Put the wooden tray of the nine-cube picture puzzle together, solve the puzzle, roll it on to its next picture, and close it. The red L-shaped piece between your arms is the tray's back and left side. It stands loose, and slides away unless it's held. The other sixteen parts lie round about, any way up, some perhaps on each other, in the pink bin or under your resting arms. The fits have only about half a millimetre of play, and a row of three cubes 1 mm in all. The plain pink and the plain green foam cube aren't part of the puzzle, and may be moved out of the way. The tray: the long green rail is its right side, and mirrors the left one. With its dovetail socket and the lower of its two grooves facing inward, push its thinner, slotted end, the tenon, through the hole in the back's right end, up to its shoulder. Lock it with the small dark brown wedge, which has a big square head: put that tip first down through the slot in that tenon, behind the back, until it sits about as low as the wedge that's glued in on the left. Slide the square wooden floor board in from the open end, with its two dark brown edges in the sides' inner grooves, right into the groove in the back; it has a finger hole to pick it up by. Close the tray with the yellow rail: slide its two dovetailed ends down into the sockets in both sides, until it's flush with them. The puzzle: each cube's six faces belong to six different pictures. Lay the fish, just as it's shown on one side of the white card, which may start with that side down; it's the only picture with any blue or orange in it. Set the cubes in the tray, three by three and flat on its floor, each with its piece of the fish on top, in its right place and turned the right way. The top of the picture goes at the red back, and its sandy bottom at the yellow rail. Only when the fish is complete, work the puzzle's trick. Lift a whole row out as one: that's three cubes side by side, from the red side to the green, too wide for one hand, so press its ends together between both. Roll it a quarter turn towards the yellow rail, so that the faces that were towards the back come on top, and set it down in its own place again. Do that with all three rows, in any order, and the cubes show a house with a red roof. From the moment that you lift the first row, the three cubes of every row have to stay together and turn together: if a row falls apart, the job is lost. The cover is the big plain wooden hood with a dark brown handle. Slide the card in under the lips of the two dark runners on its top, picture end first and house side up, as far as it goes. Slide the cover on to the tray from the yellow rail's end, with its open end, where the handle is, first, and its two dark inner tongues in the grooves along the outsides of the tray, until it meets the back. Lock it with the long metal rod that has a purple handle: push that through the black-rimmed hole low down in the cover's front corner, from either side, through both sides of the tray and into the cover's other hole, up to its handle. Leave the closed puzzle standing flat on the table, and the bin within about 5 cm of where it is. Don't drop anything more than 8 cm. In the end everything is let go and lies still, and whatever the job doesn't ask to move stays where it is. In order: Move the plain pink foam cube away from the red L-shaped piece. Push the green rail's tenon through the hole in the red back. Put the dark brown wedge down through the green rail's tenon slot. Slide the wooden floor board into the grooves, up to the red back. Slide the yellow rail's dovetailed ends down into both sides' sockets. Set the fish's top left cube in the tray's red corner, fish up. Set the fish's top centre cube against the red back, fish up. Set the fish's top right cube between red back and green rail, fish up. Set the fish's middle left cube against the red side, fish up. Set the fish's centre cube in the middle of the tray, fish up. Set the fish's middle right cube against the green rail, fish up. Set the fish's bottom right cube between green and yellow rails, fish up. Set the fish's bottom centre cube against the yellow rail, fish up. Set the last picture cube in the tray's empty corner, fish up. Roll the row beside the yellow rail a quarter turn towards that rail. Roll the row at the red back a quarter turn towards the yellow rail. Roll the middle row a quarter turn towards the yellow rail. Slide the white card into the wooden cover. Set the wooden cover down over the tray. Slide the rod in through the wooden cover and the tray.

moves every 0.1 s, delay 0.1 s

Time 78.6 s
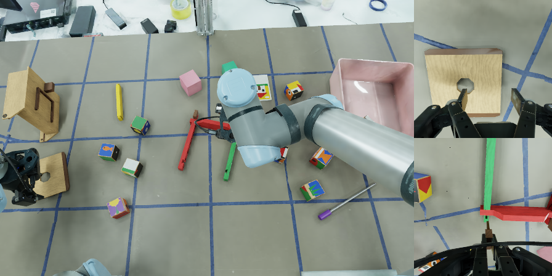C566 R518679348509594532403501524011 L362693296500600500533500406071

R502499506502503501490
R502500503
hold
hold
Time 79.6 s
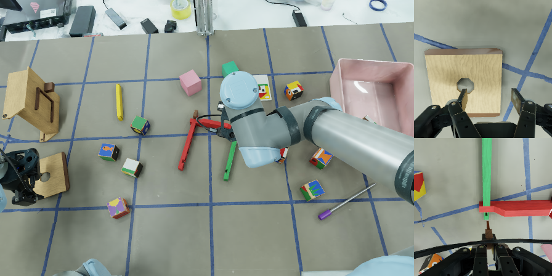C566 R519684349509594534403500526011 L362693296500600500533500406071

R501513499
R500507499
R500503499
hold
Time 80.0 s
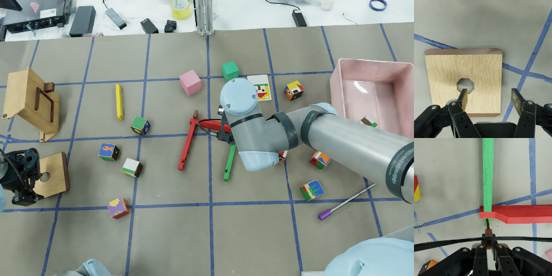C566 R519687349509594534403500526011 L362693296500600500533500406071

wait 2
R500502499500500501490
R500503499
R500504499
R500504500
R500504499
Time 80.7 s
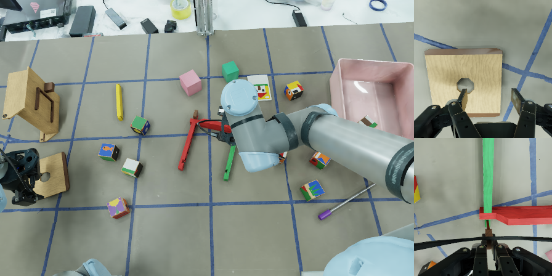C566 R519688349508594534403499526011 L362693296500600500533500406071

R500503499
R500502499
R500502498
R500502499
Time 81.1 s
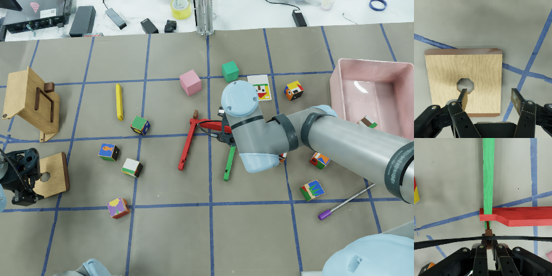C566 R519688348508594534403499526011 L362693296500600500533500406071

R499503499
R499503499
R499503500
R499503500
R499504500
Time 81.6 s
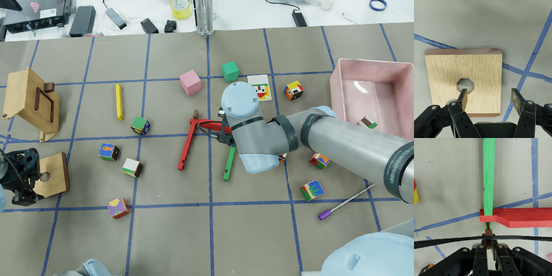C566 R519689348508594534404499526011 L362693296500600500533500406071

R499504500
R500505500
R499505500
R499505500
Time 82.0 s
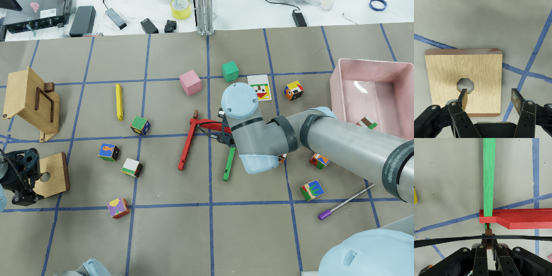C566 R519690348508594534404499526011 L362693296500600500533500406071

R499505500
R500505500
R500504499
R500504499
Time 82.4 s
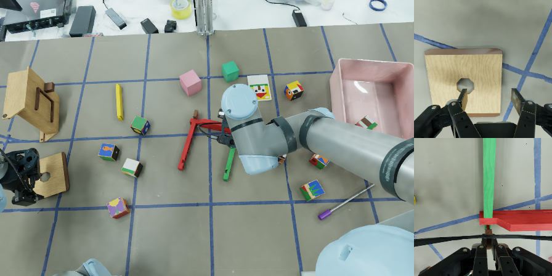C566 R519691348508594534404499526011 L362693296500600500533500406071

R500504500
R500504500
R499504500
R499504500
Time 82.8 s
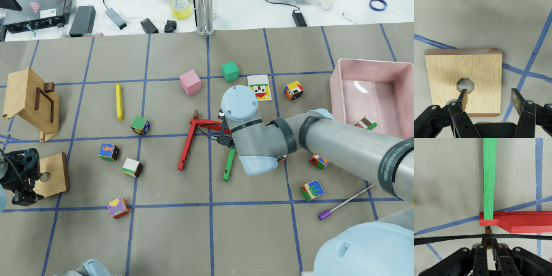C566 R519692348508594534404499526011 L362693296500600500533500406071

R499504500
R500504500
R500504500
R500503500
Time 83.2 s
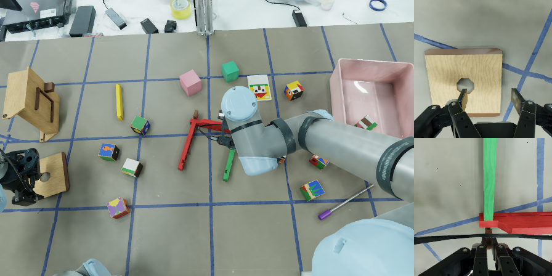C566 R519693348508594534404499526011 L362693296500600500533500406071

R500502500
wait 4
R500501500
hold
R500502500
R500502500
R500502500
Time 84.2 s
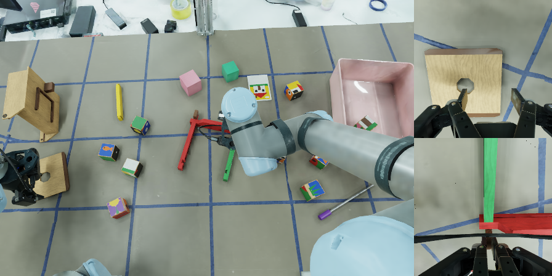C566 R519694348508594534403499526011 L362693296500600500533500406071

hold
hold
hold
R500500500
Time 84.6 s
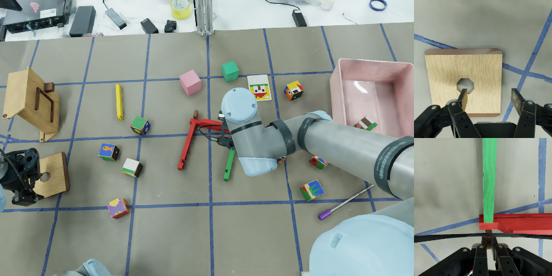C566 R519694348508594534403499526011 L362693296500600500533500406071

hold
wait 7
R500500500500500500516
R500500500500500500516
R500500500500500500516
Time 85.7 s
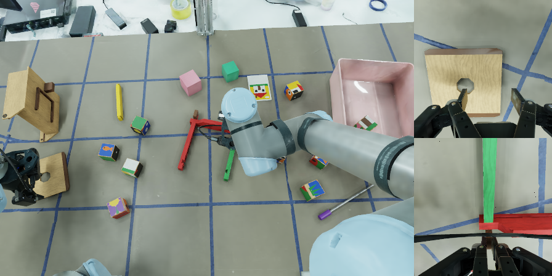C566 R519694348508594534403499526011 L362693296500600500533500406071

R500500500500500500516
R500500500500500500510
hold
hold
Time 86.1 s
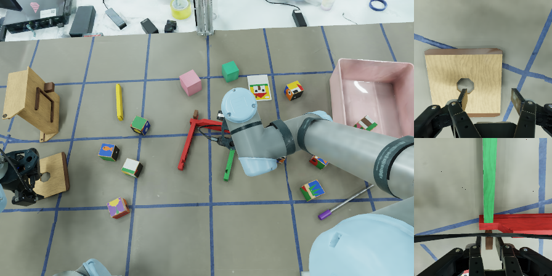C566 R519694348508594534403499526027 L362693296500600500533500406071

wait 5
R499491497
R499482494
R497464489
R495448484
R493433486
R492423488
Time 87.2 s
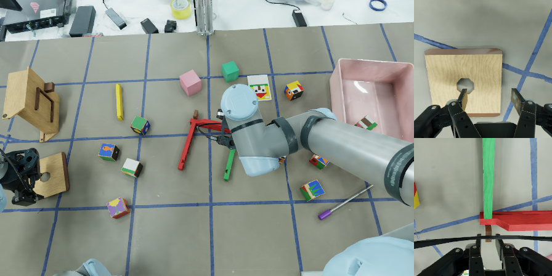C566 R518683345508594534403499526027 L362693296500600500533500406071

R491415493
R491410496
R493430498
R495451499
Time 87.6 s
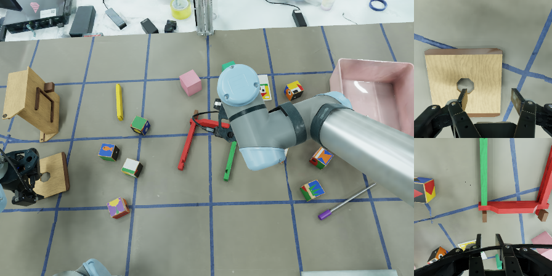C566 R516666344508594534403499526027 L362693296500600500533500406071

R497471499
R498484500
R499493500
hold
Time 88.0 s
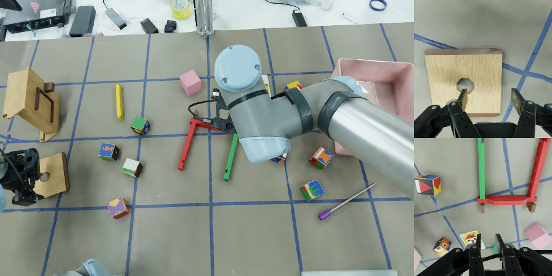C566 R515658344508594534403499526027 L362693296500600500533500406071

R500503500
R500505501
R500506501
R500506501
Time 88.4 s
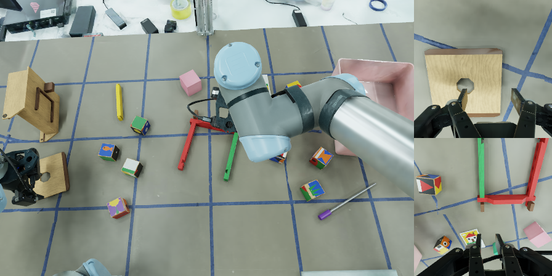C566 R515657344508594534403499526027 L362693296500600500533500406071

R500506501
R501506500
R501506500
R501505500
R501504500
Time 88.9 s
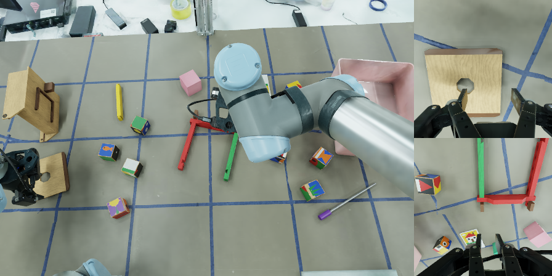C566 R515658344508594534403499526027 L362693296500600500533500406071

R501503500
R501503500
R501502500
R501502500
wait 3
R500503500500501501500
R499507500499504504500
R498514501498508508500
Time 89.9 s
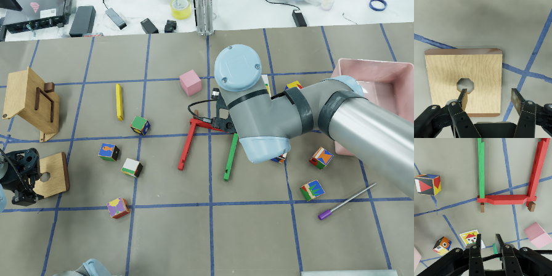C566 R515659344507594534404498527027 L362693296500600500533500406071

R497522501497514513500
R496529501495520519500
R495536501493526524500
R494540501491531528500
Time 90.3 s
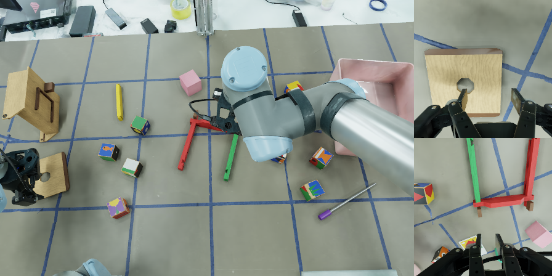C566 R515664344501595531408488539027 L362693296500600500533500406071

R493543501489536531500
R492544500486539534500
R492542500484542536500
R492539500482544538500
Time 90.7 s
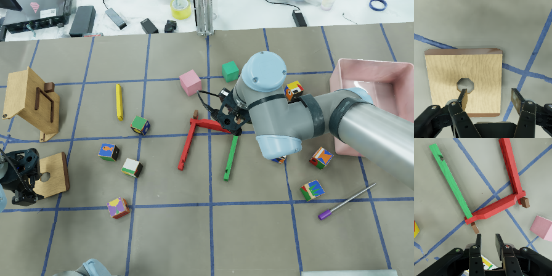C566 R513676345481595523434470569027 L362693296500600500533500406071

R493534499480545538500
R494529499478544538500
R495523499477543538500
R496517499477541536500
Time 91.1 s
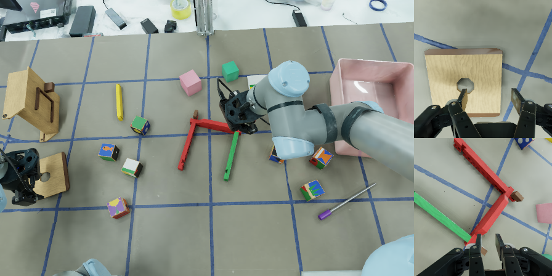C566 R511684344458589518475469592027 L362693296500600500533500406071

R497512499477538534500
R498507499477535532500
R500503499479530529500
R501501500481525525500
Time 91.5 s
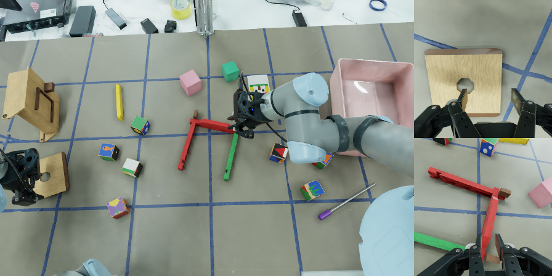C566 R511686344441579518510485598027 L362693296500600500533500406071

R501499500484520520500
R501499500489514515500
R500499500493509509500
R500499500496505505500
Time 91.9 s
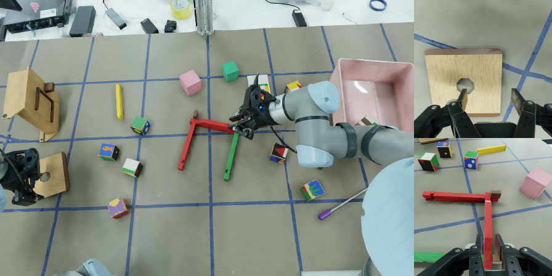C566 R511686344433572519524497597027 L362693296500600500533500406071

R500499500498503503500
hold
hold
hold
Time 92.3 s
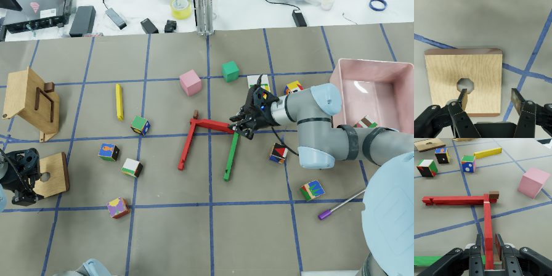C566 R511686344432571519526499596027 L362693296500600500533500406071

hold
hold
R492508503
R476525508
R467533510
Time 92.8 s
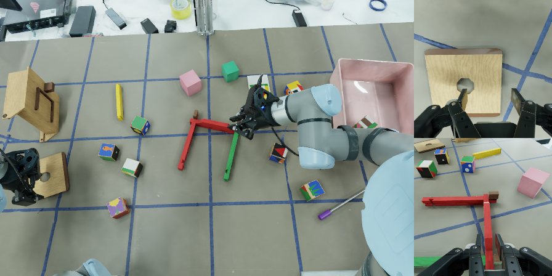C566 R510687345432570519527500596027 L362693296500600500533500406071

R470529509
R478521506
R487512503
R494506502
